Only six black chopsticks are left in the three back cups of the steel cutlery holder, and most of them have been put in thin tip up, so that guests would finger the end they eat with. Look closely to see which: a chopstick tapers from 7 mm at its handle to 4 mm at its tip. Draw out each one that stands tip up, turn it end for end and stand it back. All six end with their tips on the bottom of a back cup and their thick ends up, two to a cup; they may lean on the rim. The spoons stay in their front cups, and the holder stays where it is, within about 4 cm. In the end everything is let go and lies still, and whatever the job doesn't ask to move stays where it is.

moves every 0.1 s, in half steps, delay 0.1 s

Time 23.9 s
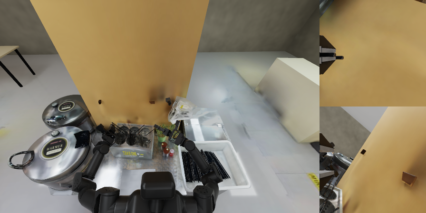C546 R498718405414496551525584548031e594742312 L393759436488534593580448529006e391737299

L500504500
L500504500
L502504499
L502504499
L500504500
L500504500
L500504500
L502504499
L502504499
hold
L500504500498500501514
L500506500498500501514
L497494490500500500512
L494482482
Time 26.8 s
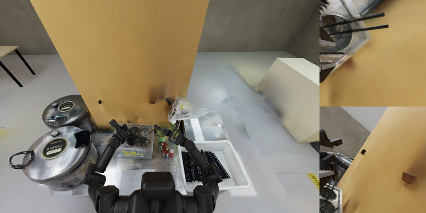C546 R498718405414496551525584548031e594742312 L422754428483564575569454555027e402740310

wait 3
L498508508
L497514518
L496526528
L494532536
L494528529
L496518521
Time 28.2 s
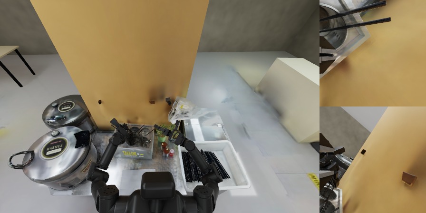C546 R498718405414496551525584548031e594742311 L420762436482564575569454556005e405739315

R509502499 L487468501
R515506498501500502500 L467428503
R521506497500500504500 L454400504
R530510496500500504500 L443374506
R535508493500500504500 L442368504503500498496e484450524
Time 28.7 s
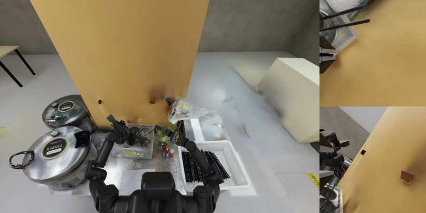C546 R501719405414494551523584549031e596742310 L414748436483565574570455556005e402734316

R542512492500500504500 L466380494508498486496e490472511
R543512491501498506500 L496396481513498474496
R544514492500498507500 L547428458520502458496
R545514494499500505500 L579448442525502444496
R541514494500500504500 L605484431523502437496
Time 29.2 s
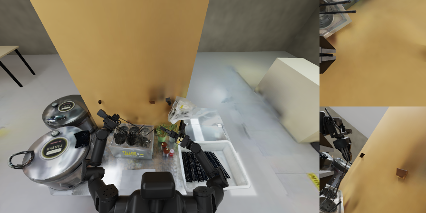C546 R511722402414489549518585550031e602742304 L415722431498559581556433549005e401733315

R535510496 L612500427526502434496
R524510497499502503500e504506486 L612526427526504434496
R518506499e500508488 L606548428524504435496
R511504498 L598566430520504439496
R507500500 L595574432518502440496
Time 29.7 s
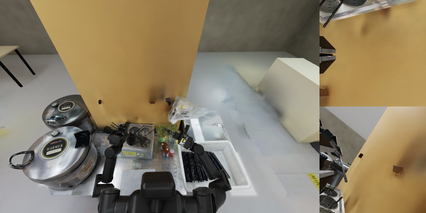C546 R517724401414487550516585550031e604742301 L443724414528529591508404528005e416758296

R504502500 L575562446515502454496
R504502500 L556550458508502467496e522520422
L530526476503500482496e482502457
L518518487500502496496
L507502496
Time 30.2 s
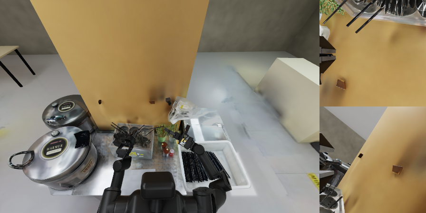C546 R518724401414487550516585550031e605742300 L457735404535510593477404518005e427768277

hold
hold
hold
R490500506
R479498512
R463496520
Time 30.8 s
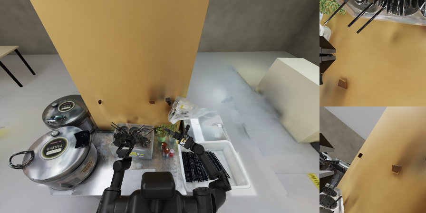C546 R518724402414487550516585550031e604742301 L458735404535509593477404518005e426767276

R452494526
R459492522
R471492517
R486496511501500502469
R490498506501500502469
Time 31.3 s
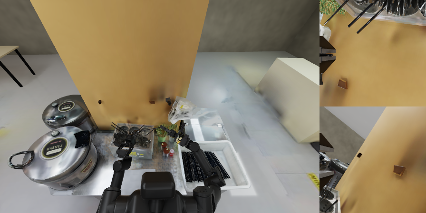C546 R509723407414486550515585550026e598743307 L458736404535509593477404518005e426767276

R495500503500500500479
R496498500500500500494
R496498500500500500494
R497500499500500500494
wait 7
L502500499500500500527
R497502499 L502502499500500500527
R510498508 L500502500502498499522
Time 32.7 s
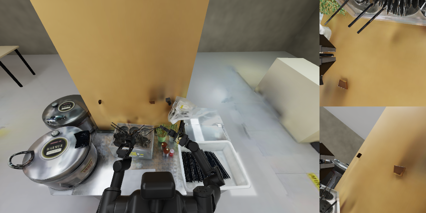C546 R508723407414486550515585550006e597743308 L458736404536509593478404518017e426767276

R522494517 L497500502502498499507e468490500
R531478537500506488494 Le463488503
R537466550499510479494 L496498500
R534440566500516468495 L498496501
R530432578498522457495 L497496502
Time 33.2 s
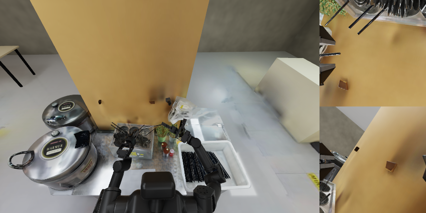C546 R514720415416497554527584547006e598737313 L459736404536509593477404518031e422766276

R518424573497524451495 L495498503
R508432565491524450495 L494496501e481494504
R497448550483522452495 L494496501e479492503
R497460541478522455495e442416567 L497496502
R490488531478518462495e439436554 L497496502
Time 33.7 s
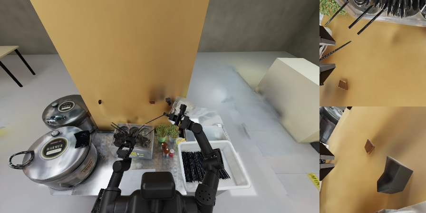C546 R517708431438538568570566527006e592719329 L458736404536509593477404518031e419765276

R485504525480514470495 L495496503
R478538518486508480495 L495496503
R472554512491504489495 L495496503
R472580507495504496495 L495498503
R467588503 L495498503
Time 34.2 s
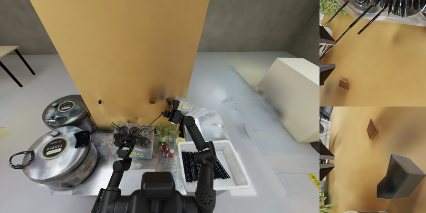C546 R512715436454558567584553512006e581712337 L459736404536509593477404518031e419765276

R464596498 L497498502
R462592499 L497500502
R463592501
R463592501 L496500500e489496502
R468592500 Le489496502
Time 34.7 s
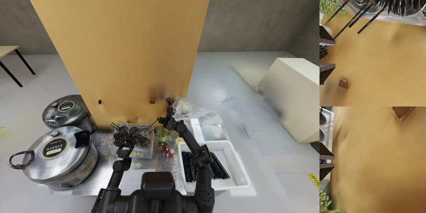C546 R502737437454558567584553512006e576722335 L458736404535509593477404518031e419765276

R469588499
R472576500
R477566500
R484550500
R489538502
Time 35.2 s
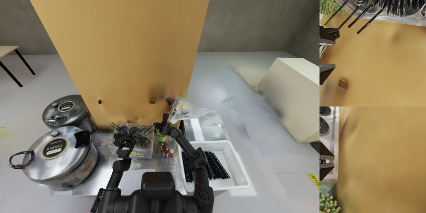C546 R495755437454558567584553512006e571728333 L458736404535509593477404518031e418765276

R494524501
R498516501
R501508502
R503504501
R503502501
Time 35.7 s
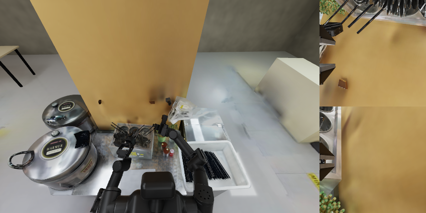C546 R493759437454559567584553512006e569729333 L458736404535509593477404517031e418765276

R504502502
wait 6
R500500500500500500515
R500502500500500500515
R507492496500500500512
R514480489
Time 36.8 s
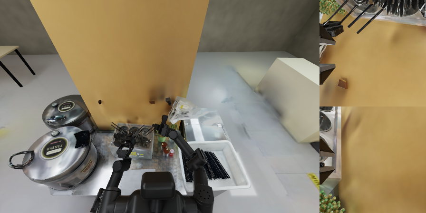C546 R494760437454559567584553512018e570730332 L458736404535509593477404517031e418765276

R528460477
R539446468
R539446461503502501509
R534454455505504501509
R508494447513510506506
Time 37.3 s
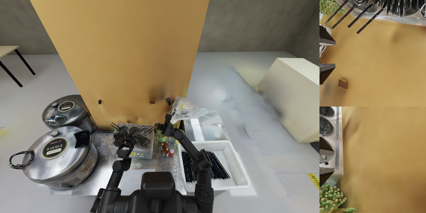C546 R501749430455558568584552511024e579732329 L458736404535509593477404517031e418765276

R490526443519518509500
R470558441514516508500
R466560450511512507500
R476538470508506505500
R486522480
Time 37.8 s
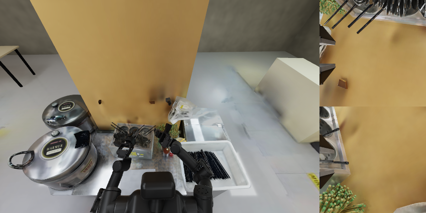C546 R499755420462545581583556508027e581745317 L458736404535509593477404517031e418765276

R497504495
R498502497
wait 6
R495504508
R491510517
R484516532
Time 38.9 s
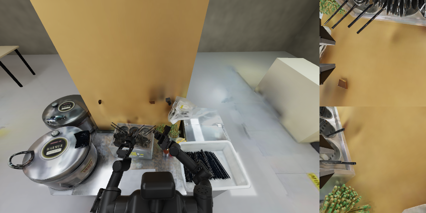C546 R497757419462544581582557508027e580747316 L458736404535509593477404517031e418765276

R481520543
R485518537
R490512527
R495506515500502500473
R496502509500502500473
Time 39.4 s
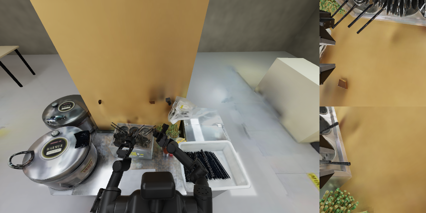C546 R494761426462544581582557508022e574746319 L458736404535509593477404517031e418765276

R498502504500500500483
hold
R507486500 L502498499500502500500
R513470499 L502498499501504497500
R529434502 L504496495504506495500
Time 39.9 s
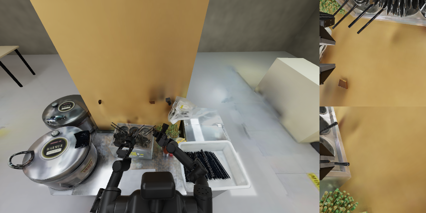C546 R494760427462544581582557508005e575745320 L458736404536508593477404517031e417765276

R540410502 L503498494507506496500
R550384503 L504502491507510496500
R554374501 L504502491508512493500
R558366500 L503500489509512492500
R558366500 L505500488509514492500
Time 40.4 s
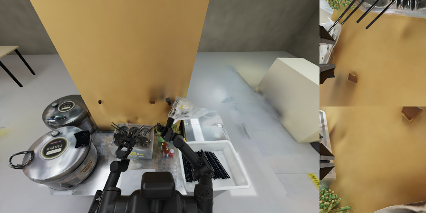C546 R505737426462545581582557507005e583738322 L460733401544499590472405512031e415764274

R549372485512500505496e523480503 L505500488509514492500
R540378469519500509496e523498489 L503500489509512492500
R524404439527496519496 L503502489508512493500
R514416417539494526496 L502504492507510496500
R502456397543494530496 L500504496505506497500
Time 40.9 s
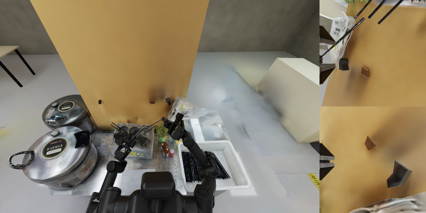C546 R514707417457526586576562519005e590737318 L462732398554487583467406507031e412762273

R497484388547494533496 L500504496503504498500
R494526387544492532496e496598351
R495552394541492529496e481588342 L500504500499502498500
R497558420526494524496
R497552444515496517496 L500502500
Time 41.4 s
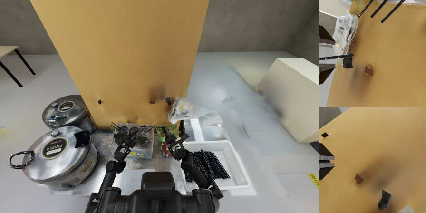C546 R513705391451475584556565552005e593756289 L462732397557484581465407506031e411762272

R498526469511498510496
R497518488
R502506499
hold
hold
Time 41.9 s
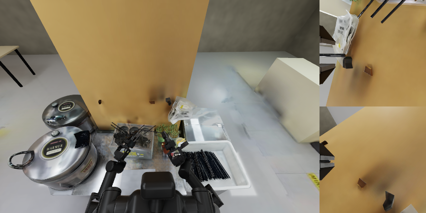C546 R513710385451467581551565557005e591760278 L462732397557484581465407506031e411762273

hold
L507496508
L514492515
L524488530
L531486540
L528488535
L520492526
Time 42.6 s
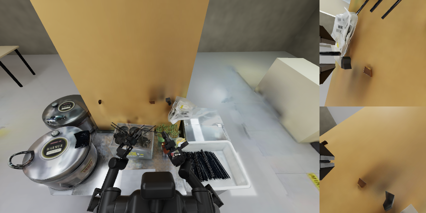C546 R513710385451467581551565557005e591760278 L466729403557484581465406506031e413762279

L513498513499500498468
L507498508499500498468
L505502504500500500479
L502498503500500500493
L499498503500500500493
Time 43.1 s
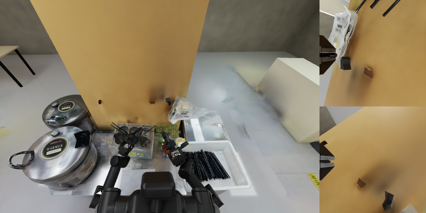C546 R513710385452467581551565557005e591760278 L468729406557484581465407507007e415762282

L499498503502498499493
hold
hold
hold
hold
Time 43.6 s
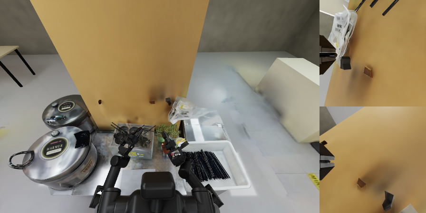C546 R513710385452467581551565557005e591760278 L468729406557484581465406506007e415762283

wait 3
R500502500500500500528 L500502500
R500504500500500500528
R500502500500500500522 L489502509
R500498500501500502507 L476502519
L450500541
L430502558
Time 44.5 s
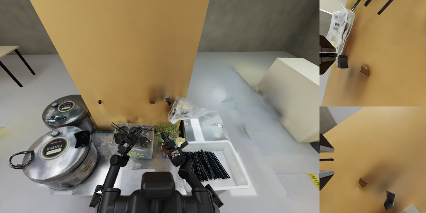C546 R513711385451468581551565557031e591760278 L465729409556483581464407506007e414761285

R503496501 L421498570501502506493
R503496501 L422494572505504509493
L457478558515510521493
L494468541525516534493
L539448519535526547493
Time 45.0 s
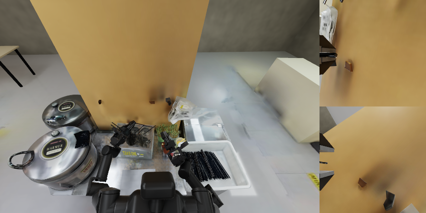C546 R513711385452467581551565557031e591760278 L451727424563483576474403500007e406750300

L564440506540530556493
L581430499544532560493
L581430499544532560493
L581432499546532559493
L581434499547532560493
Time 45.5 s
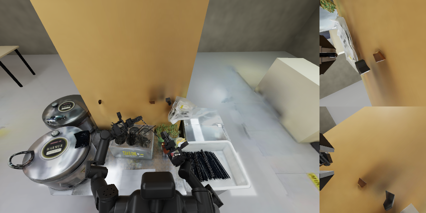C546 R513711385452467581551565557031e591760278 L469714425586497551519409464007e405730320

L586446496545534561493
L583454495544532560493
L583472495544532560493
L585484494545532561493
L584492497545532561493
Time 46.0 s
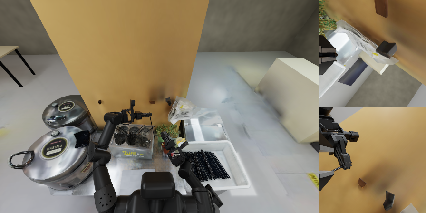C546 R513711385452467581551565557031e591760278 L490704424591529530541450424007e413705335

L583494495545532561493
L580500497544532560493e569436522
L575502497543530558493e570444517
L555522498534522545493
L532538500526518536493
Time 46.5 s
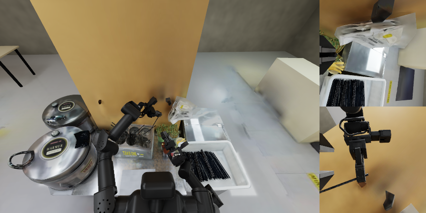C546 R513711385452467581551565557031e591760278 L510704423574562524528504404007e427689341

L499570503513510522493
L486586499506504510493
L465604504
L463608503
L464608502
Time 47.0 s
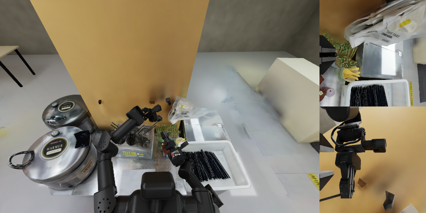C546 R513711385452467581551565557031e591760278 L509722423567569526520517403007e426695341

L464608502
L464606502
L463604501
L466594501
L467584503e491552484
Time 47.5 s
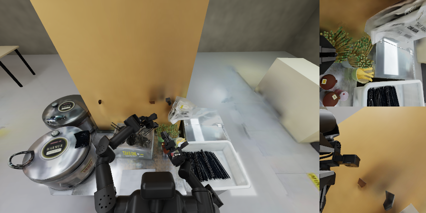C546 R513711385452467581551565557031e591760278 L502746423567569526519517403007e420707338

L474564504e496542489
L482550501
L486530504
L488522503
L491512501
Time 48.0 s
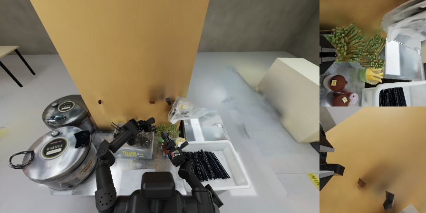C546 R513711385452467581551565557031e591760278 L498758424567569526520517403007e419715336

L493510500
L494506501
L496504500
L496504500
L497504502
L497504502
L496504500
L496504500
L497504502
L497504502
L497504502
L496504500
L496504500500500500514
L497506502500500500513
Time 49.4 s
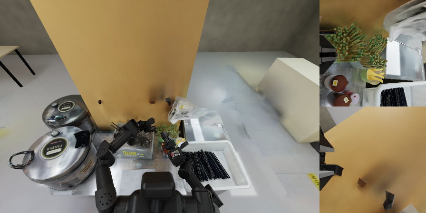C546 R513711385452467581551565557031e591760278 L497759424567570526520517403008e418715336

L493494500500498500511
L492480495
L485452486
L477434481
L469424467
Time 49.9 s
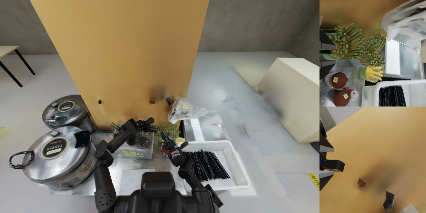C546 R513711385452467581551565557031e591760278 L496754421567570526520516403019e415713334

L464424451
L457438442503500501525
L455452439503500501525
L462474448500500500517
L471486459500500500505
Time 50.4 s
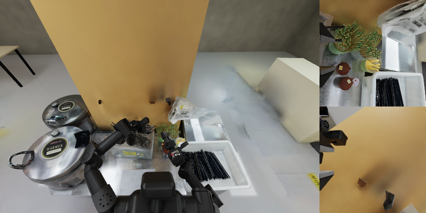C546 R513711385452467581551565557031e591760278 L487740408567570526520516403041e401708328

L483498475
L489500490e492510491
L495500496e498512497
hold
hold
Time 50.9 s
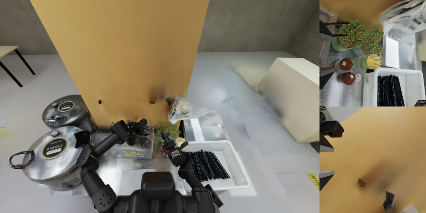C546 R513711385452467581551565557031e591760278 L483739404567570526520516403044e396709324

hold
hold
hold
hold
hold
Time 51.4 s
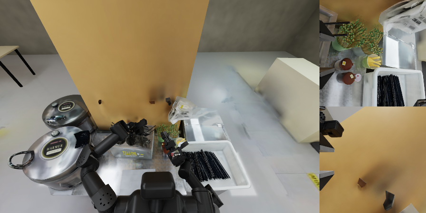C546 R513711385452467581551565557031e591760278 L484739403567570526520516403044e396709324

hold
hold
hold
hold
hold
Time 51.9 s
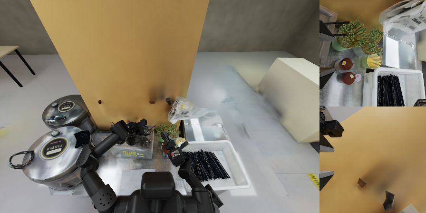C546 R513711385452467581551565557031e591760278 L484739403567570526520516403044e396709324

hold
hold
hold
hold
hold
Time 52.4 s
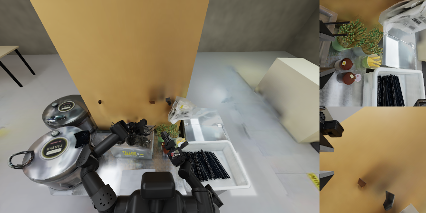C546 R513711385452467581551565557031e591760278 L484739403567570526520516403044e396709324

done
